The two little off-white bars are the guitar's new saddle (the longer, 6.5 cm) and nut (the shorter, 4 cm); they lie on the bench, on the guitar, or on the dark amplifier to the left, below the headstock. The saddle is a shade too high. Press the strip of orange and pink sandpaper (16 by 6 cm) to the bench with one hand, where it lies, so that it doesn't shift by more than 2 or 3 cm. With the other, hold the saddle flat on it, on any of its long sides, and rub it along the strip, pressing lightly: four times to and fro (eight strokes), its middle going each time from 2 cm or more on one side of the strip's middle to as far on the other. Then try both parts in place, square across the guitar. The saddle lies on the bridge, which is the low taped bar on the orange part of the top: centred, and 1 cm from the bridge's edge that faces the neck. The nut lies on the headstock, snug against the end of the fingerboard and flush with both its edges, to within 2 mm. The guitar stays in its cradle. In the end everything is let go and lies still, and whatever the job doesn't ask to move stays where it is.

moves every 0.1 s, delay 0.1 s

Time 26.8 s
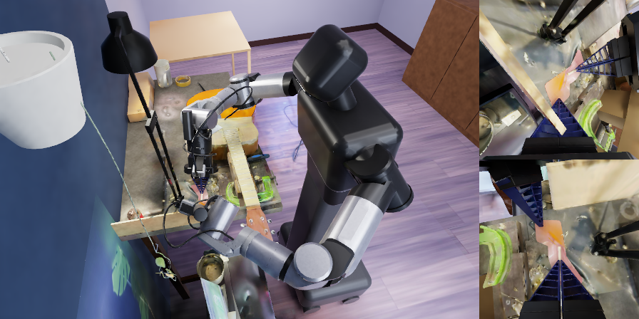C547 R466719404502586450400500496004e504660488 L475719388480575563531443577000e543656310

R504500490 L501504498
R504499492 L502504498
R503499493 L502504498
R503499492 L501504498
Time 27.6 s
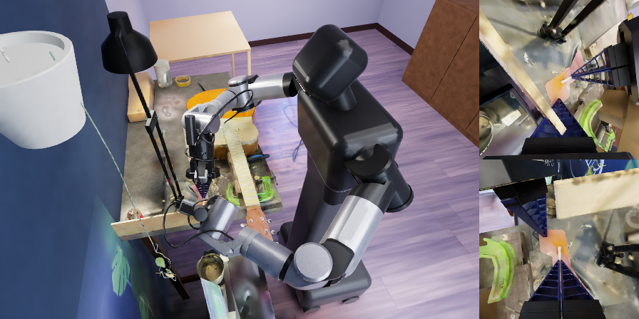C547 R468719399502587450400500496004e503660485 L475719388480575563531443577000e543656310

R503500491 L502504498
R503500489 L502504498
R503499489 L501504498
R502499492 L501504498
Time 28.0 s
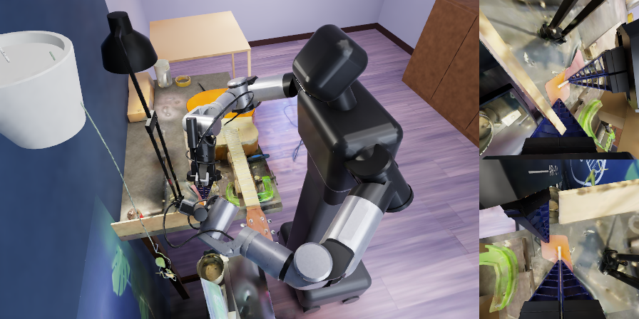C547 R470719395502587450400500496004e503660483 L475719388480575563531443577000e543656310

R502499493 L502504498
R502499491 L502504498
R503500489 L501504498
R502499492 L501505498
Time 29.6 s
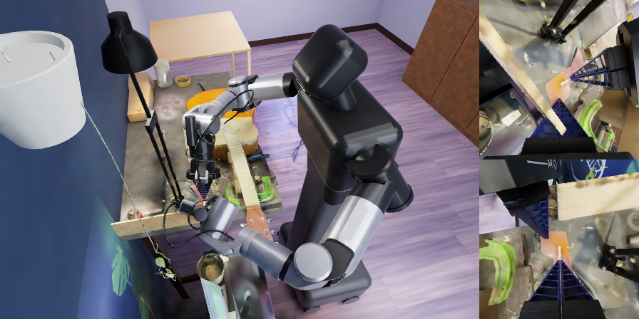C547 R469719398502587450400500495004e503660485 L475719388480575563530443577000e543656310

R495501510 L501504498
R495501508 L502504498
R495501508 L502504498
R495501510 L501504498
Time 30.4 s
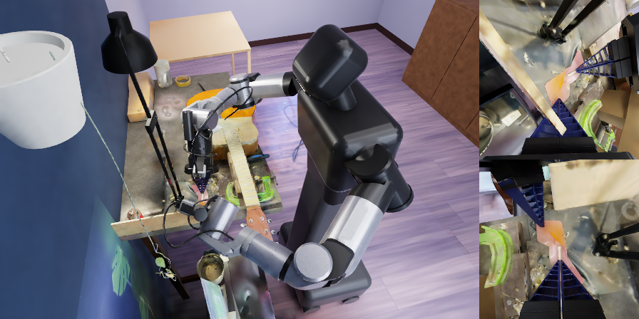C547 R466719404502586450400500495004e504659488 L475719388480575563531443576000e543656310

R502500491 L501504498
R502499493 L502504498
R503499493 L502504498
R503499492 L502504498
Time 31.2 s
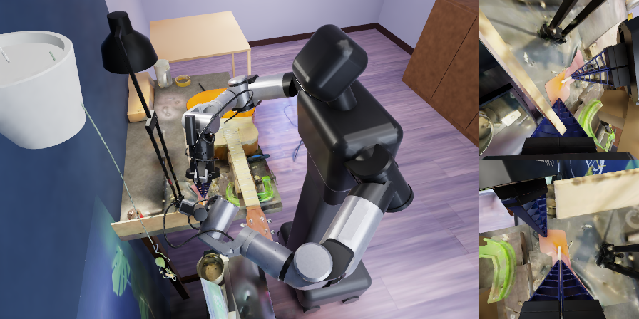C547 R468719399502587450400500496004e503660485 L475719388480575563530443577000e543656310

R502499491 L501504498
R503499489 L501504498
R503500490 L502504498
R502500492 L502504498
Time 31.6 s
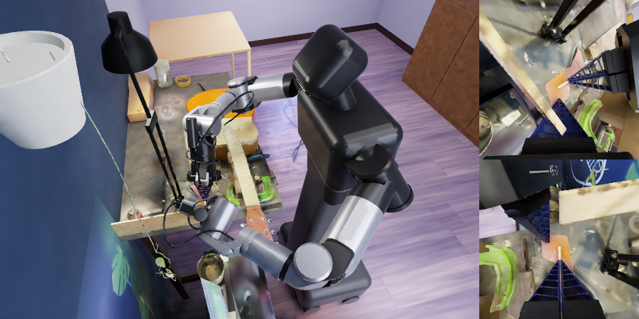C547 R470719395502587450400500496004e503660483 L475719388480575563530443577000e543656310

R502500492 L502504498
R503499490 L501504498
R504499489 L501504498
R502500492e501505493 L502505498
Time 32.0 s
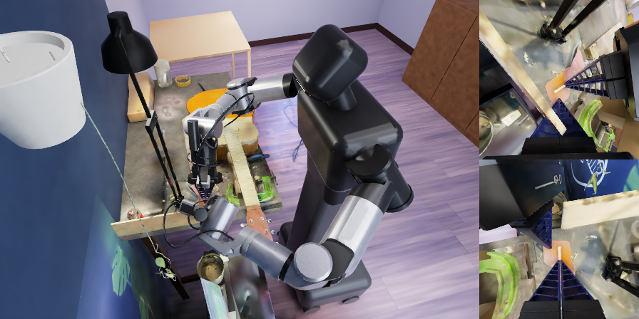C547 R471719392502587450400500496004e502661481 L475719388480575563530443577000e543656310

R499500500e502505499 L502505498
R497499506 L501505498
R495499510 L501504498
R496500507 L502504498
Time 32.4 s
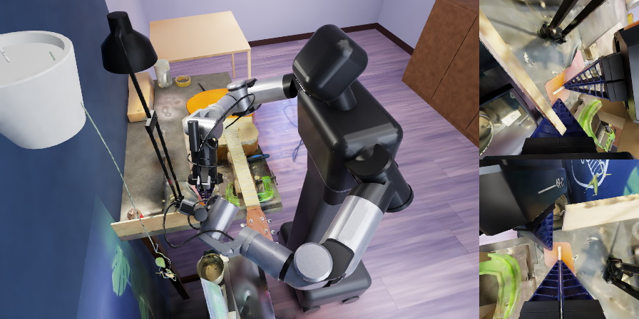C547 R471719393502587450400500495004e503662480 L475719388480575563531443576000e543656310

R496501507 L502504498
R496501508 L502504498
R495501510 L502504498
R495500511 L501504498
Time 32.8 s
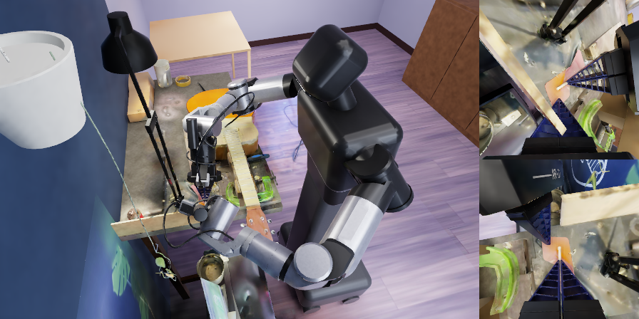C547 R470719395502586450400500495004e503662482 L475719388480575563530443576000e543656310

R496500508 L501504498
R496499508 L502503498
R495499509 L502503498
R494500510 L502504498
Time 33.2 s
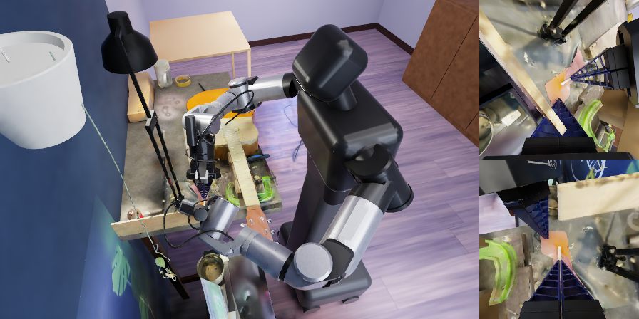C547 R469719399502587450400500495004e503661484 L475719388480575563530443577000e543656310

R495500510 L502504498
R496500508 L501504498
R496500507 L501504498
R495500509 L502504498
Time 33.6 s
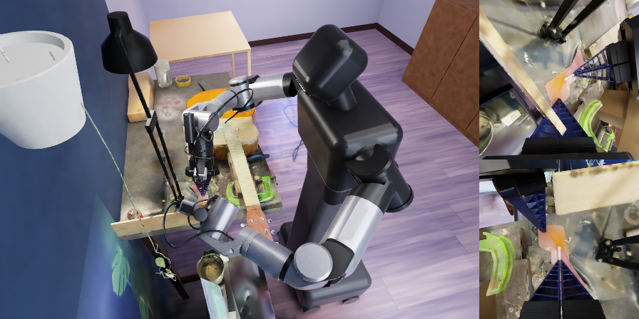C547 R467719402502587450400500495004e504661486 L475719388480575563530443577000e543656310

R494500511 L502504498
R496500508 L502504498
R499500500 L502505498
R501500494 L502505498
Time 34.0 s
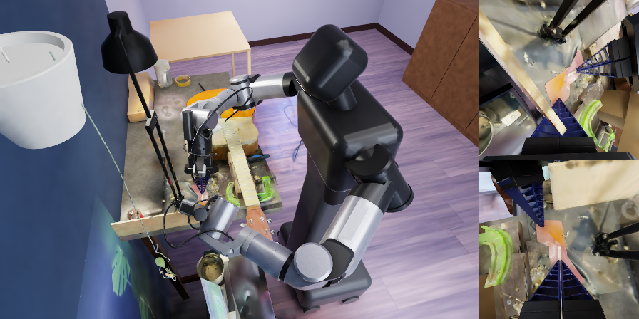C547 R466719404502586450400500495004e504661488 L475719388480575563530443577000e543656310

R502499491 L502505498
R503499493 L502505498
R503499493 L502504498
R503500491 L502504498
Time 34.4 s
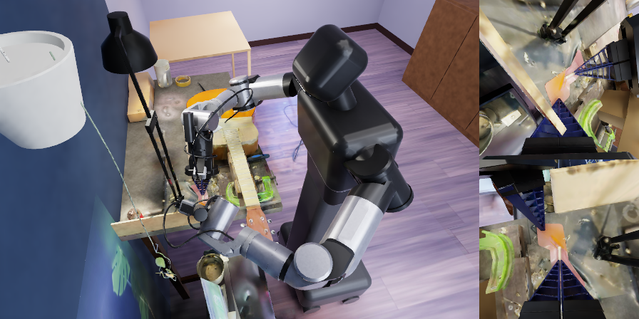C547 R467719402502587450400500496004e504661486 L475719388480575563530443577000e543656310

R503500489 L502504498
R503499489 L502504498
R502499492 L502504498
R502499492 L502504498
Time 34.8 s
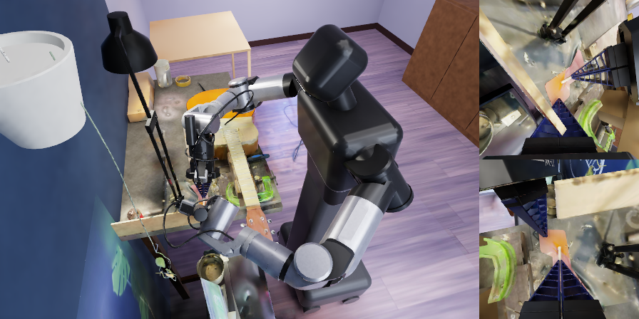C547 R468719399502587450400500496004e503661484 L475719388480575563530443577000e543656310

R503499491 L502504498
R503499489 L501504498
R503499489 L501504498
R502499492 L502504498
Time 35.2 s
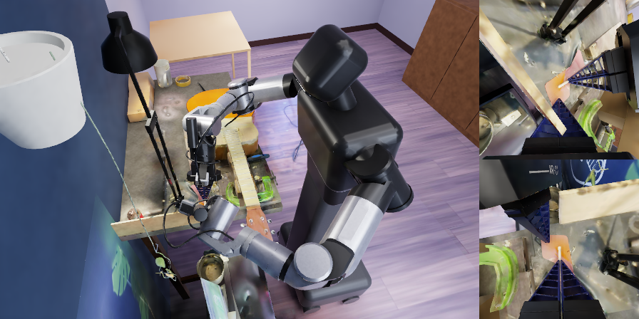C547 R470719395502587450400500496004e503662482 L475719388480575563530443577000e543656310

R502499493 L502504498
R502499490 L502504498
R503499488 L502504498
R502499492 L502504498
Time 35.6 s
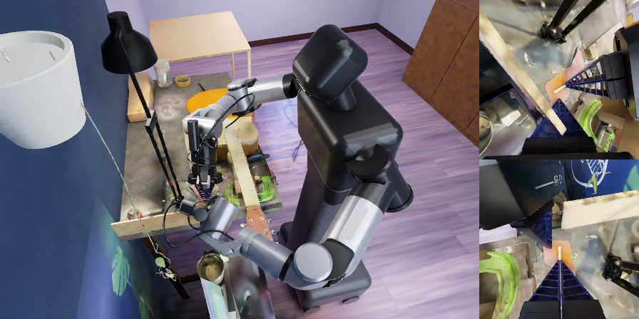C547 R471719392502587450400500496004e503662480 L475719388480575563530443576000e543656310

R499500500 L502504498
R496500506 L502504498
R495500509 L502504498
R496500507 L502504498
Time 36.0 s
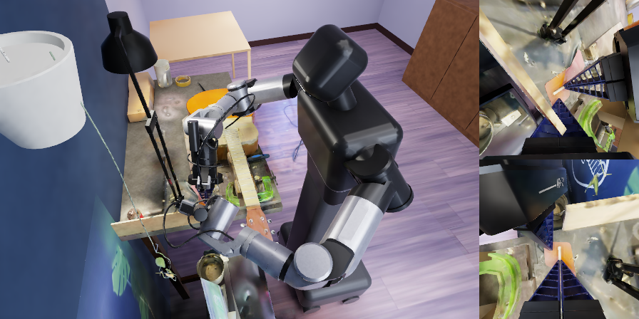C547 R471719393502587450400500495004e503662480 L475719388480575563530443576000e543656310

R496500506 L502504498
R495499508 L502503498
R494500510 L502503498
R495500510 L501504498
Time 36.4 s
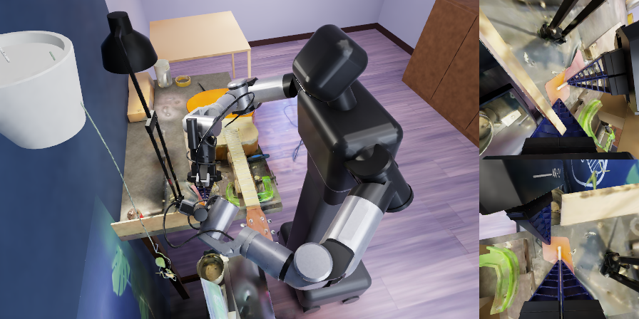C547 R470719395502587450400500495004e503662482 L475719388480575563530443576000e543656310

R496500507 L501504498
R496499508 L502504498
R495499509 L502504498
R494499510 L501504498
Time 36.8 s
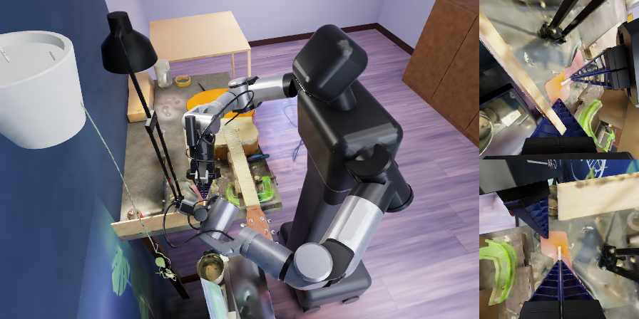C547 R469719399502587450400500495004e503661484 L475719388480575563530443576000e543656310

R495499510 L502505498
R496501507 L502505498
R496502507 L501505498
R495502509 L501505498
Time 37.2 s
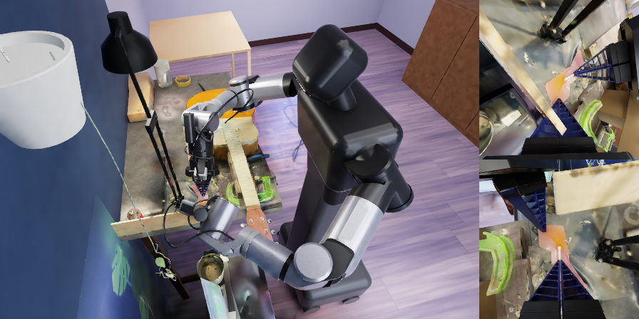C547 R467719402502587450400500495004e504661486 L475719388480575563530443576000e543656310

R494501511 L502505498
R495500508 L502504498
R499501501 L502504498
R501501495 L502504498
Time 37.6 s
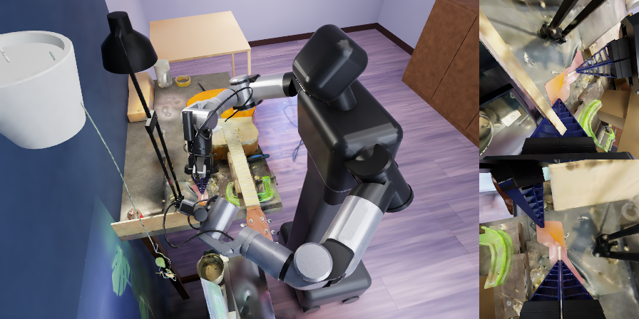C547 R466719404502586450400500495004e504661488 L475719388480574563530443576000e543656310

R502500492 L502504498
R503499493 L502504498
R503499493 L502504498
R503499492 L502503498
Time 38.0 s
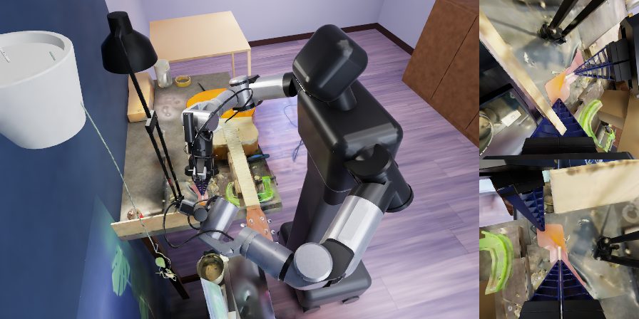C547 R467719402502587450400500496004e504661486 L475719388480574563530443576000e543656310

R504499490 L502503498
R503500490 L502504498
R502500492 L501504498
R502499492 L501504498
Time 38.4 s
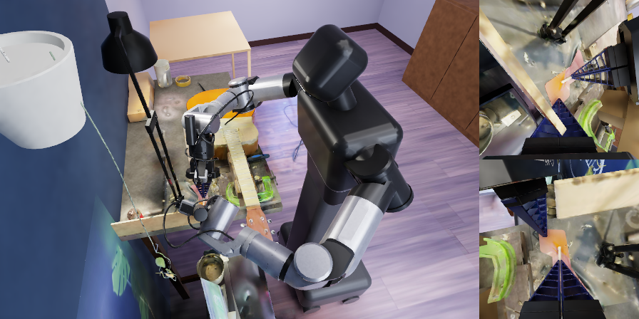C547 R468719399502587450400500496004e503661484 L475719388480575563530443576000e543656310

R503499491 L502504498
R504500489 L502505498
R503500489e500505491 L502505498
R502499492 L502505498
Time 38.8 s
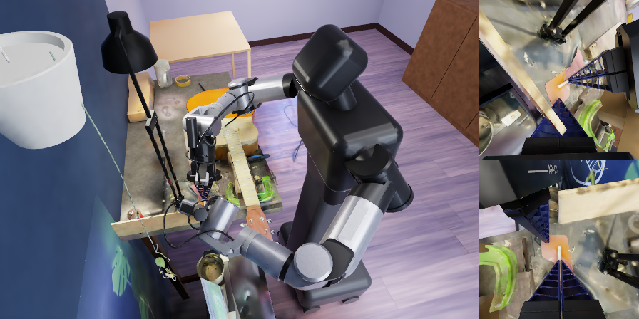C547 R469719395502587450400500496004e503662482 L475719388480575563530443576000e543656310

R502500493 L502505498
R502500492 L502505498
R503499490 L502505498
R503499492 L502505498
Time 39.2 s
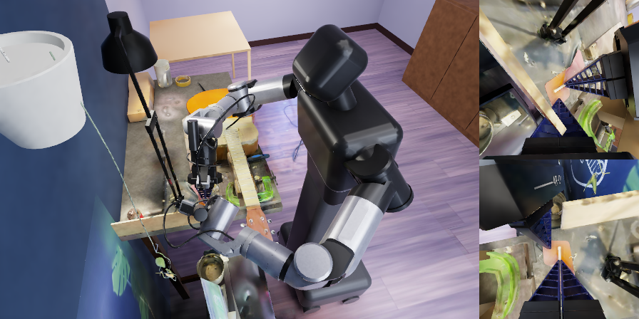C547 R471719392502587450400500496004e503663480 L475719388480575563530443576000e543656310

R499500500 L502505498
R497500506 L501505498
R495500509 L502505498
R496500507 L502505498
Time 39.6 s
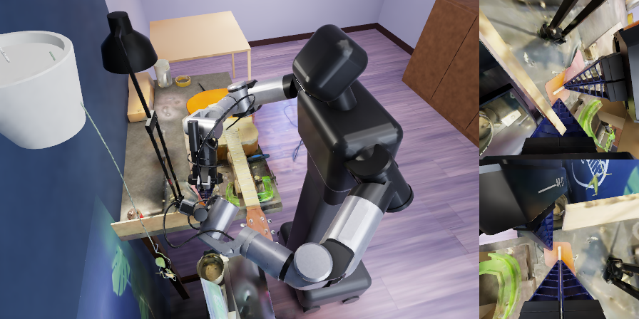C547 R471719393502587450400500495004e503663480 L475719388480574563530443576000e543656310

R496500507 L502505498
R495500508 L502505498
R495500510 L502505498
R495500510 L502504498
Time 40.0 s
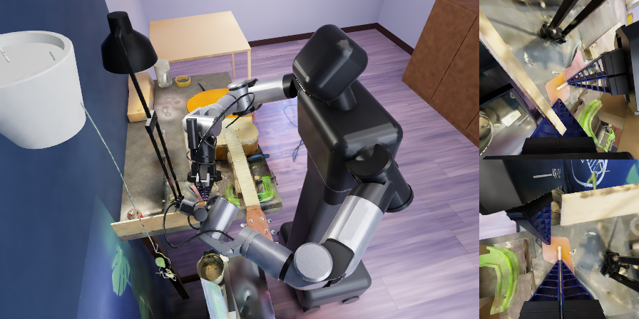C547 R470719395502587450400500495004e503663482 L475719388480574563530443576000e543656310

R496500507 L502504498
R496500507 L502504498
R495500510 L502504498
R494500511 L502504498
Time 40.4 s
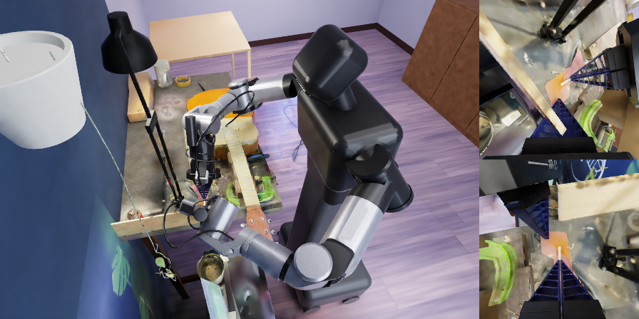C547 R469719398502586450400500495004e504662484 L475719388480574563530443576000e543656310

R494500510 L502504498
R496500508 L502504498
R496500507 L502504498
R496500506 L502504498
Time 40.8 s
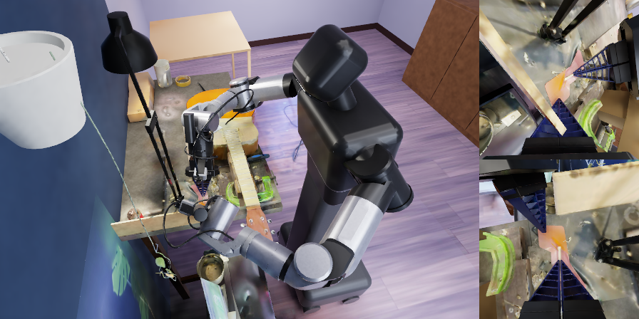C547 R467719402502586450400500495004e504662486 L475719388480574563530443576000e543656310

R496500507 L502504498
R496500508 L502504498
R496500507 L502504498
R497500505 L502504498
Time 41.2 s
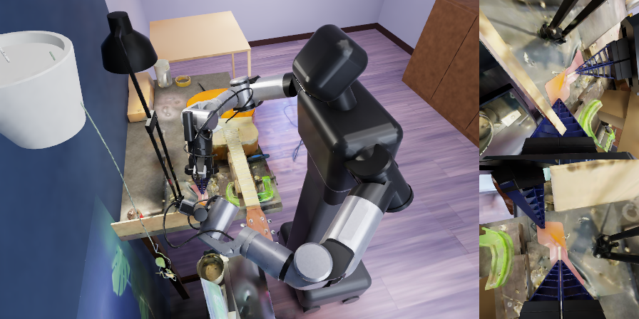C547 R466719404502586450400500495004e505662487 L475719388480574563530443576000e543656310

R498500503 L502504498
R498500502 L502503498
R498500502 L502504498
R498500502 L502504498
R500500500 L502504498
L502504498
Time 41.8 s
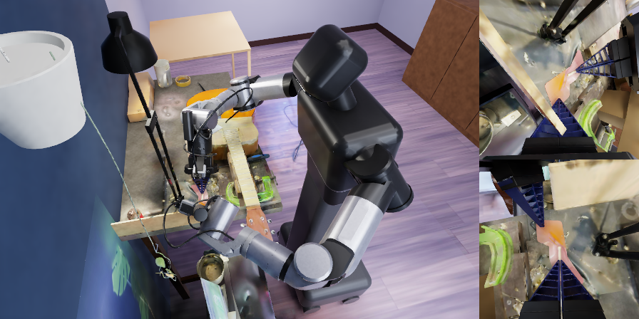C547 R466719404502586450400500495004e505662488 L475719388479575563530443576000e543656310

L502504498
L502504498
L502505498
L502505498
L502505498
L502505498
L502505498
L502505498
L502505498
L502506498
R499491502500501500497 L504498497
R498482504500503500497 L506490496
R495462511499512501497 L511473486
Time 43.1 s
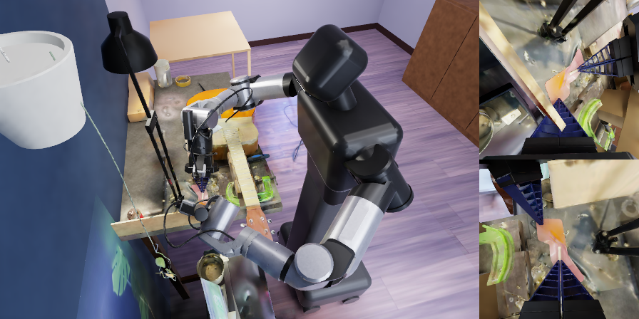C547 R466718406502587451400501497004e505660489 L476718387480575563530443577000e543655309

R494448518499520501497 L515460478
R495445528499522502497 L505457468
R498448535499522502497 L496458463
R501454543500521501497 L484459459
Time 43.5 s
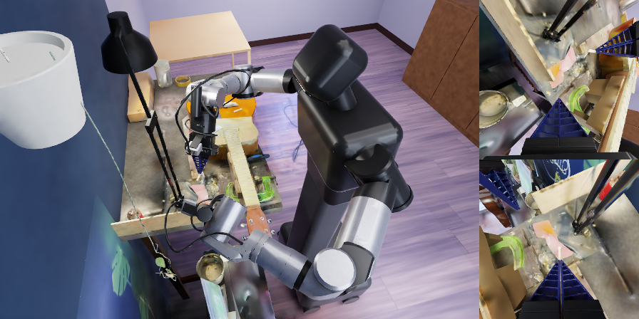C547 R464698416487587452404501528004e507652499 L480703377481575563530443577000e548647303

R504459546500521501497 L479462459
R505467551499521501497 L482470467e493492504
R508473554499520501497 L486477475e493495504
R509479557500520501497 L493489489
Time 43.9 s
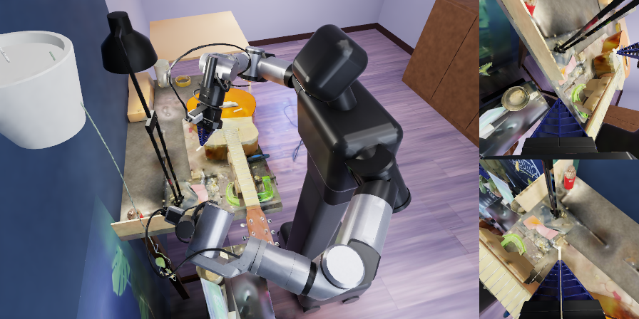C547 R466683438472587459418501558004e517641514 L474689361481576563530444577000e548641302

R511483557500519501497e546475534 L496496497
R512490559500519501497e551482530
R513495559500519501497
R515500560500519500497
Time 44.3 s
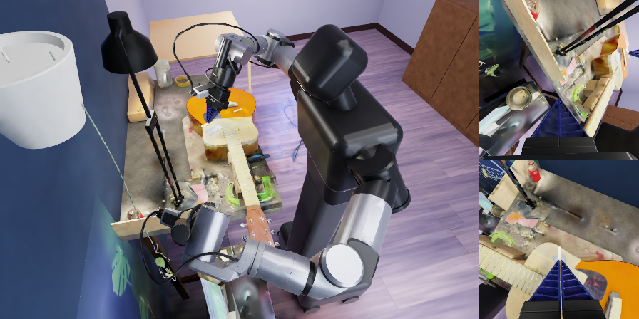C547 R470678463461587469439500579004e535634528 L473687360480575563530444577000e547641303

R515503560499518500497
R514506559499518501497
R514509558500517501497
R513511549500514501497e540512503
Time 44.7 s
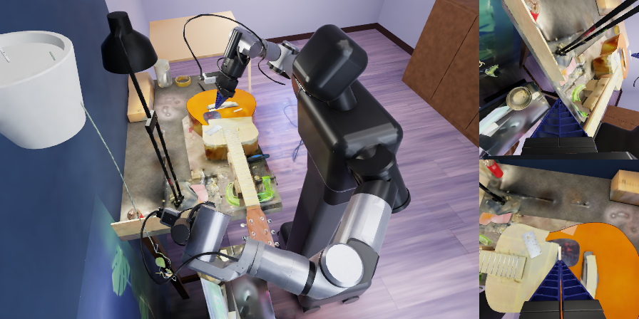C547 R476681489454587482462500593004e551647532 L473687360480575563530444577000e547641303

R511511542499512501497e538503503
R507510529499508500497
R503508517499505500497
R500503506
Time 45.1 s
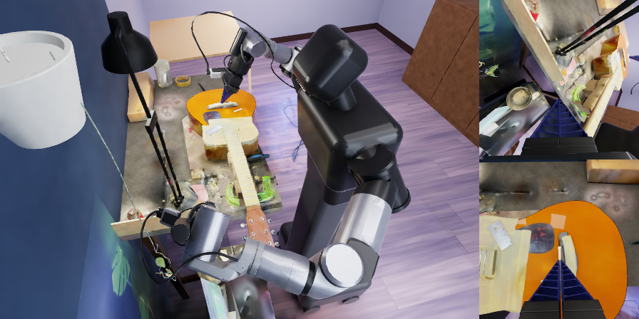C547 R481686504452587488476500597004e563651533 L473687360480575563530444577000e547641303

Re506495501
R498498499e505494502
hold
R499498499
